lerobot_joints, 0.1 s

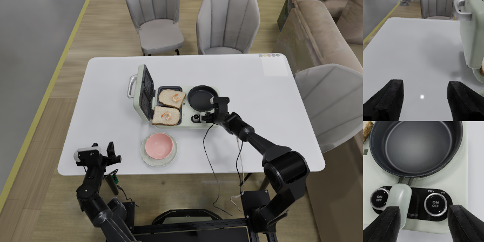R joints 27 100 -65 -16 20 37, 420 -114 124, 61 19 -77, 10 -98 -16, 46. L joints 48 33 -17 -71 40 82, 226 334 218, 92 9 -37, 10 -100 -2, 43. Camera -84 15 957, 50 2 -87, 1 -100 -2
{"right_j1.pos": 27.4, "right_j2.pos": 99.6, "right_j3.pos": -65.1, "right_j4.pos": -16.3, "right_j5.pos": 20.1, "right_j6.pos": 36.5, "right_grip.pos": 55, "left_j1.pos": 47.8, "left_j2.pos": 32.8, "left_j3.pos": -16.8, "left_j4.pos": -70.5, "left_j5.pos": 40.3, "left_j6.pos": 81.5, "left_grip.pos": 52}

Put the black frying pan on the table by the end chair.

{"right_j1.pos": 24.2, "right_j2.pos": 97.3, "right_j3.pos": -51.8, "right_j4.pos": 4.2, "right_j5.pos": -8.2, "right_j6.pos": 13.0, "right_grip.pos": 56, "left_j1.pos": 47.8, "left_j2.pos": 32.8, "left_j3.pos": -16.8, "left_j4.pos": -70.5, "left_j5.pos": 40.3, "left_j6.pos": 81.5, "left_grip.pos": 51}
